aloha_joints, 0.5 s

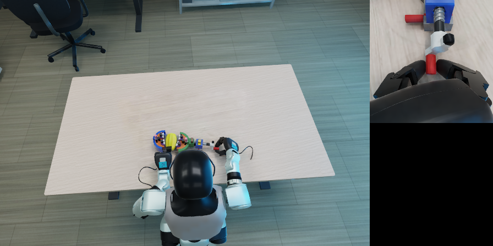R joints -18 -8 -8 11 -48 15 14, 301 -144 25, 10 63 -77, 99 -16 -1, 13, tips -10 72 124, -9 92 122, -47 42 56. L joints -13 27 -44 2 52 40 47, 284 115 38, 63 -15 -76, 74 -20 65, 0, tips 8 77 122, 8 84 125, 46 40 54. Camera -112 27 1105, 47 -1 -88, -5 -100 -2
[-0.219, 0.472, -0.760, 0.039, 0.899, 0.701, 0.828, 0.00, 0.008, 0.077, 0.122, 0.008, 0.084, 0.125, 0.046, 0.040, 0.054, -0.310, -0.146, -0.133, 0.184, -0.840, 0.260, 0.248, 0.14, -0.010, 0.072, 0.124, -0.009, 0.092, 0.122, -0.047, 0.042, 0.056]

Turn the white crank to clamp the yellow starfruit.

[-0.247, 0.465, -0.750, 0.077, 0.879, 0.681, 0.822, 0.00, 0.008, 0.077, 0.122, 0.008, 0.084, 0.125, 0.046, 0.040, 0.054, -0.310, -0.146, -0.133, 0.184, -0.840, 0.260, 0.248, 0.00, -0.010, 0.072, 0.124, -0.009, 0.093, 0.122, -0.047, 0.042, 0.055]
